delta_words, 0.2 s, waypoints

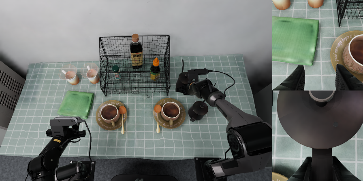R 225 783 377, -1 91 41, 100 -1 4, 17. L -291 671 180, 2 67 74, 100 0 -3, 30. Camera 873, -4 90 43, 100 5 0

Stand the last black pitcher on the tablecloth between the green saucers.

R left 3 up 9 away 4 tipaway 2 cw 1 close 17 L near 1 tipleft 1 close 1
